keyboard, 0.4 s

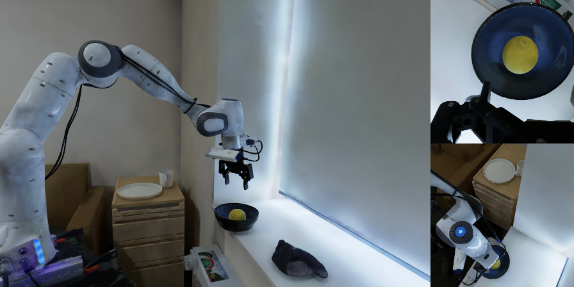R 88 309 952, 10 99 11, -74 0 67, 89. Camera 715, 0 14 99, 100 -1 0

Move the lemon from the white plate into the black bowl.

> r1
